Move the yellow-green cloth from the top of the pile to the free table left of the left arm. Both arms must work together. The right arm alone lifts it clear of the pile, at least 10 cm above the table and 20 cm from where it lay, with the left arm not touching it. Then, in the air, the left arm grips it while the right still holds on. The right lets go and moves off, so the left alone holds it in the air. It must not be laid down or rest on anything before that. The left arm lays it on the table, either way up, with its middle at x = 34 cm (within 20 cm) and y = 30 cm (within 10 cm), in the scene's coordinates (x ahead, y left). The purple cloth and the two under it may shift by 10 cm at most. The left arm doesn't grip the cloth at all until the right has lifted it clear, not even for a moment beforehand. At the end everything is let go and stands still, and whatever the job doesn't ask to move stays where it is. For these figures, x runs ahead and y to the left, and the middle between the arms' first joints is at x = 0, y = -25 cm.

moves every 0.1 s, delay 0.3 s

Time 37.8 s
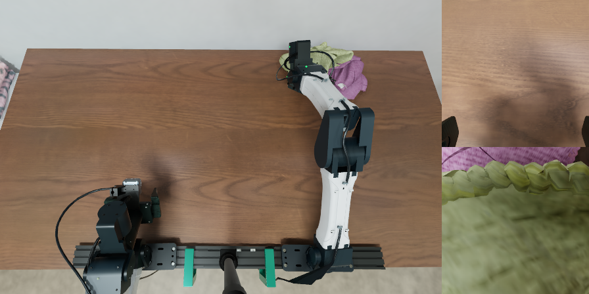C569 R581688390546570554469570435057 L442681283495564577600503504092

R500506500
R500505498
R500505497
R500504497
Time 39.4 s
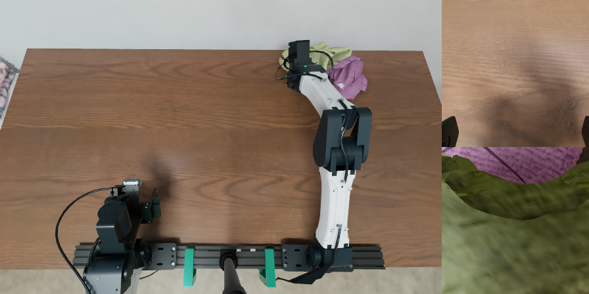C569 R581689391546570554469570435057 L442681283495564577600503504092

hold
R500502499
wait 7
R500501499500500500460
R500501499500500500460
R500501499499500500460
R500500499500500500460
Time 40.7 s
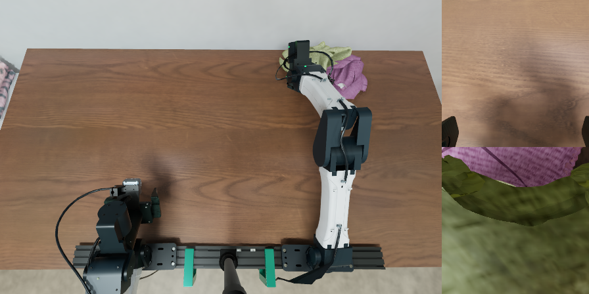C569 R582689391547571554469570435051 L442681283495564577600503504092

R500500500500500500460
hold
hold
hold
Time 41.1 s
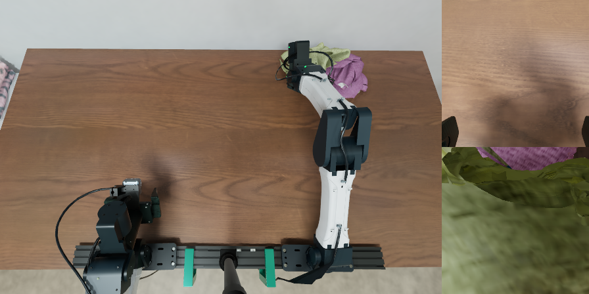C569 R582690391547571553469570435045 L442681283495564577600503504092

hold
R498494497
R496489495
R494484493
R492477492
R492473493
R491469496503500501490
R491470500505500501490
R491471502506500501490
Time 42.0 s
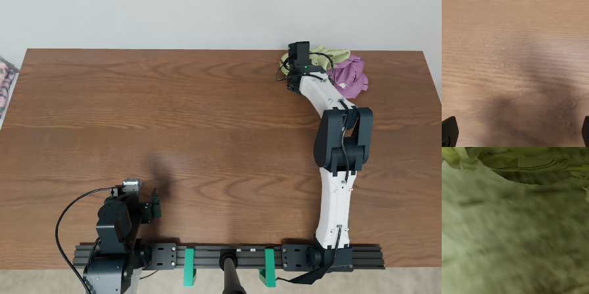C569 R582690389547572551470567433045 L442681283495564577600503504092

R492472503506500501490
R492472504506500501490
R492472504506500501490
R492472505506500501490
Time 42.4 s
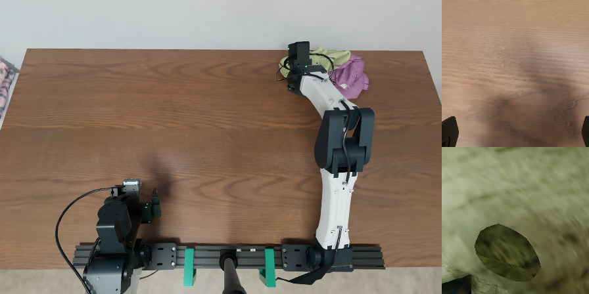C569 R581690387547573549470566431045 L442681283495564577600503504092

R493474505506500500490
R495477506506500500490
R498481505505501500490
R501487504504501500490
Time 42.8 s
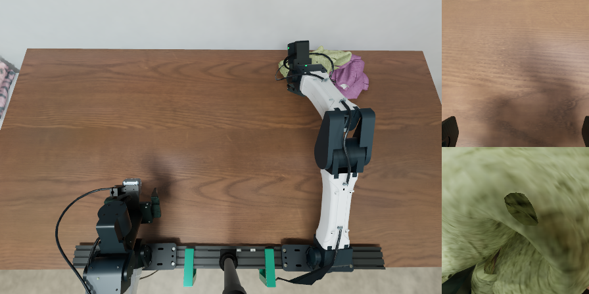C569 R580688386546574549470566431045 L442681283495564577600503504092

R502493503
R502496503
R503497502
R502497502
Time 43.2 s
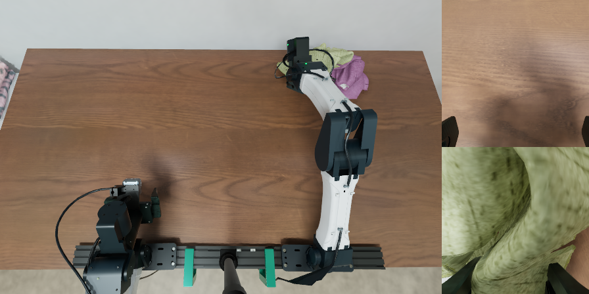C569 R579684387546572552469568433045 L442681283495564577600503504092

R502497502
R502498501
R502498501
R502498501
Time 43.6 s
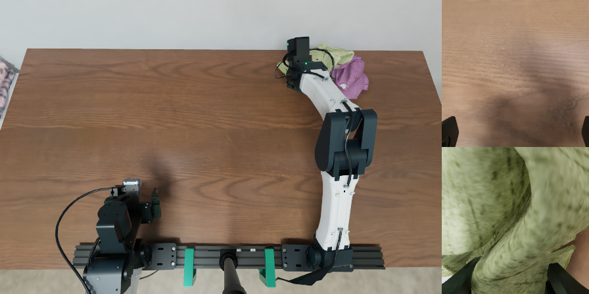C569 R579683387546572552469568434045 L442681283495564577600503504092

R501499501
R501499501
R501498501
hold
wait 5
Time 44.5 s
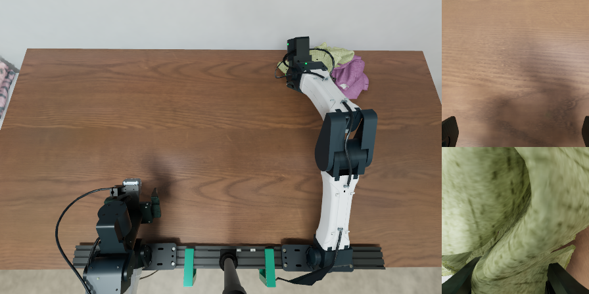C569 R579683387546571553469569434045 L442681283495564577600503504092

hold
hold
hold
hold
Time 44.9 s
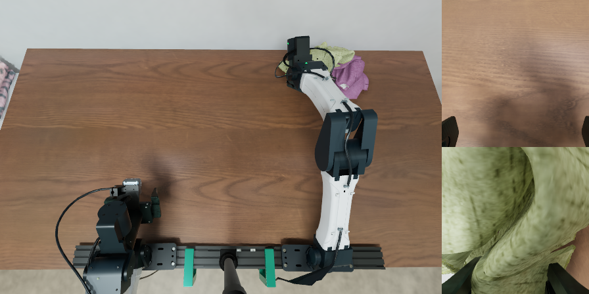C569 R579683388546571553469569434045 L442681283495564577600503504092

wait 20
R497493497500498500490
R494485494501496500490
R491474489502493500490
R487470485501490500490
R483471484500487500490
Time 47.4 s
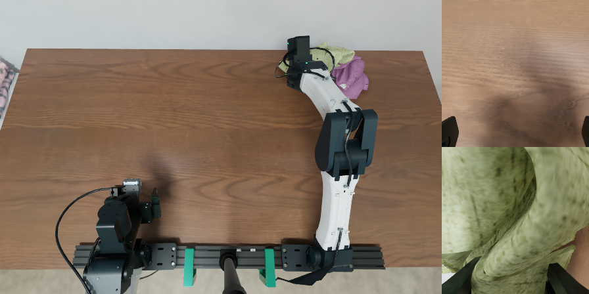C569 R579682388546571553469569435045 L442681283495564577600503504092

R480475483499486499490
R478480484498486499490
R478483485498486500490
R480489487498487500490
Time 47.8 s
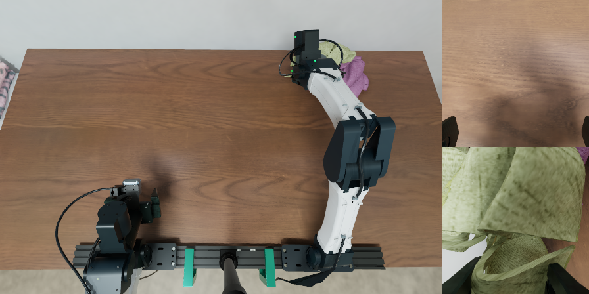C569 R578668384543567560474573437045 L442681283495564577600503504092

R483494488497489500490
R486503492497491500490
R488510494496493500490
R490515495496495500490
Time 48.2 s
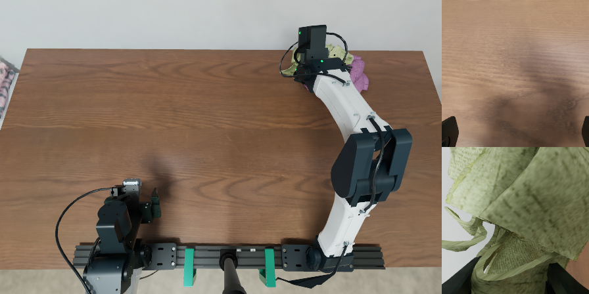C569 R574658381538566565480575436045 L442681283495564577600503504092

R490515496496496500490
R491515496496496501490
R491514496496496501490
R493512497497497501490
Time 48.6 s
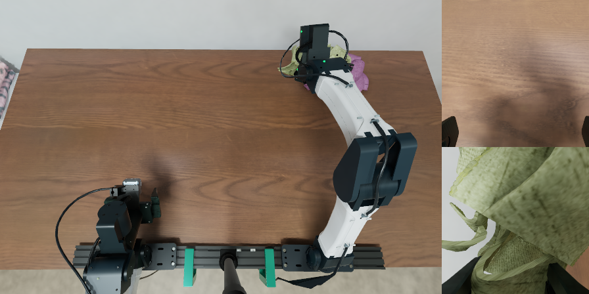C569 R573656380536565567483575436045 L442681283495564577600503504092

R495507498
R497504499
R499502500
hold
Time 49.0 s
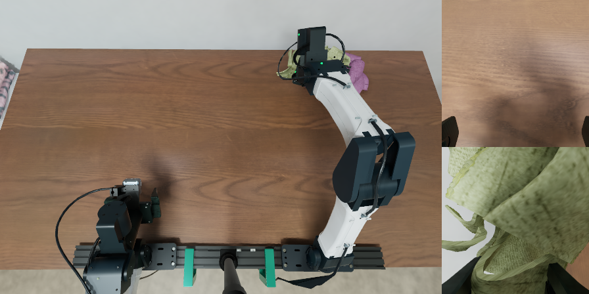C569 R571658379534567566484573433045 L442681283495564577600503504092

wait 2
R498490497500497500490 L503494502503503499500
R495480494500494500490 L507487504505506498500
R490462488500490501490 L513476507510512496500
R486447484501487502490 L519465510514516495500
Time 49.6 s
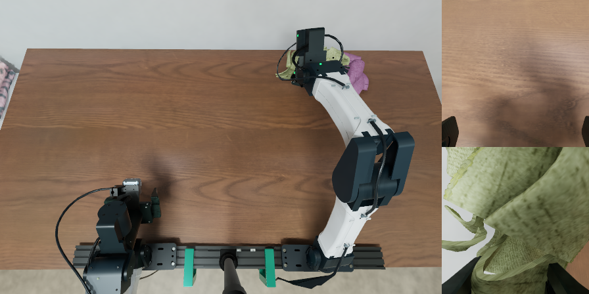C569 R571659379533568566484573433045 L442681283495564577600503504092

R478435480503483503490 L525453513519522495500
R471428478505480503490 L531447514521527494500
R462428474505478504490 L534446513521529494500
R457432470505477504490 L538448511520531493500
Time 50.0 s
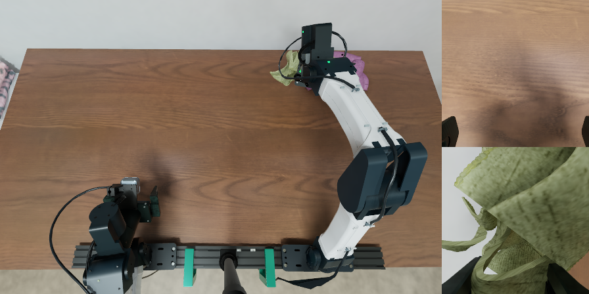C569 R568651373526571566490570429045 L444676285503558581600498498092

R452442466505477504490 L539448509521531493500
R450450463504478504490 L537448507520530492500
R448458460503479504490 L535449506519529492500
R448464459503480504490 L533451505518527492500
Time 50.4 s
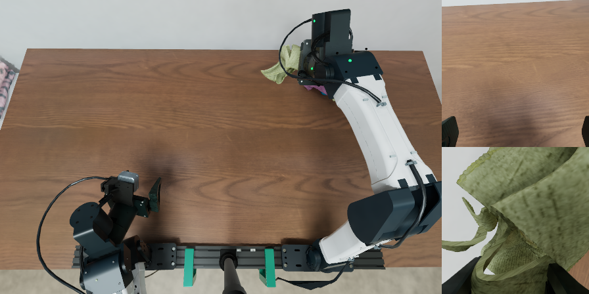C569 R557632363509570570503570429045 L451661291525538589597495475092

R453469463503482504490 L529458502514524492500
R460475466502485503490 L526466500510521491500
R471483474500489502490 L522475499506517492500
R477488481500491502490 L518482498503514493500
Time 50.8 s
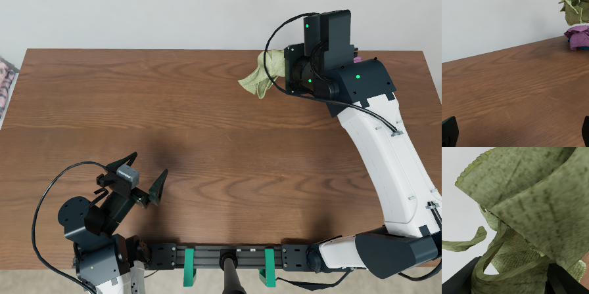C569 R540620349490569572516573433045 L459645296549515586587501450092

R487490491501495502490 L512492497499509495500
R494489496502497502490 L508497497498506497500
R498491498 L505498497499504498500
R499492499 L504498498499503499500
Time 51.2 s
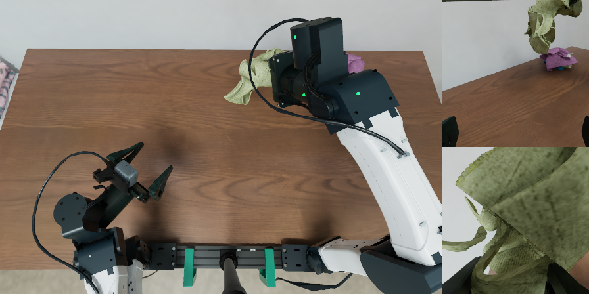C569 R530616341480569570524573435045 L464637297562503578578503438092

R499493499 L504498498499503499500
R499493499 L503498499
R500493499 L503497499
R500493500 L502497499
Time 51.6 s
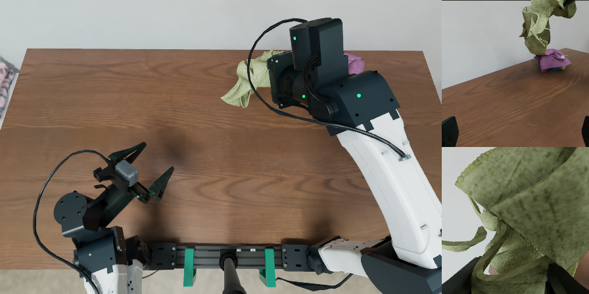C569 R529616340478568570524573436045 L465637297564503577577500436092

R500494500 L501496499
R500496500 L501496499
L500497500
hold
